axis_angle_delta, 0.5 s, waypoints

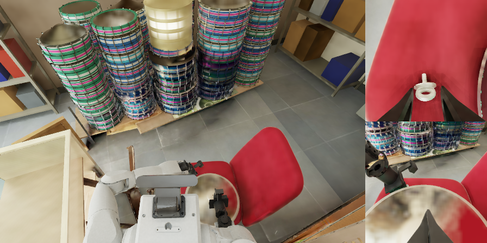R 330 -213 655, 93 8 -37, 9 -100 1, 0. L 535 -94 458, 25 -31 -92, -89 -45 -9, 36. Camera -75 -58 1763, 65 3 -76, 1 -100 -3

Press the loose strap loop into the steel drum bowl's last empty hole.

right position: 0.0 0.0 0.0
left position: 0.5 0.1 0.5; rotation: -0.25 -0.95 0.17 0.5; gripper: 3.7
